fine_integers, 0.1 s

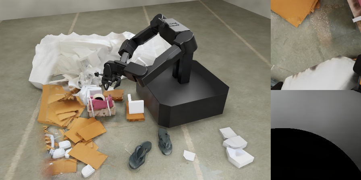R 490 1 313, 64 71 -28, 77 -60 25, 76. L 510 28 318, 15 15 -98, -54 -82 -21, 63. Camera 810 1493 1309, -27 -78 -56, -94 33 0
49048,144,31266,-19462,-11834,-16294,7568,51032,2799,31773,-28236,8586,-1534,6252

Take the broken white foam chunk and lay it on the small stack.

48984,228,31348,-19401,-11883,-16248,6721,51060,2795,31797,-28237,8613,-1498,5860
